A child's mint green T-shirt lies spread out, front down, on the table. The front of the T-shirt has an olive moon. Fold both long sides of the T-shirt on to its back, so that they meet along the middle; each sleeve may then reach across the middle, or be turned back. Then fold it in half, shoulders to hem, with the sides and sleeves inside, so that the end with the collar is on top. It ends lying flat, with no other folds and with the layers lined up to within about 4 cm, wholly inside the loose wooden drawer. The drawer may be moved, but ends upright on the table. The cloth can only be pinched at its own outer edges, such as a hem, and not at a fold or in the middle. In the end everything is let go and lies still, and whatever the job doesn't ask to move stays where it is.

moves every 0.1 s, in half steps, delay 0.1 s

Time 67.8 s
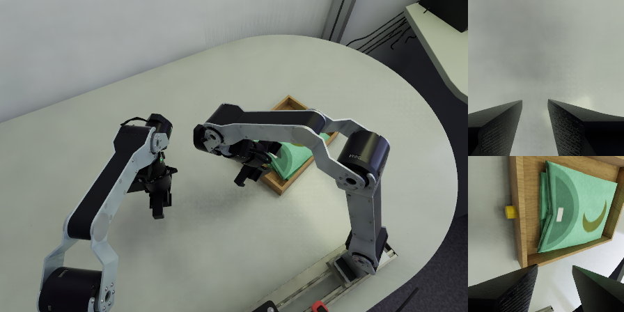C561 R525659335556580521555445562039 L455670314500600492488508599030

done
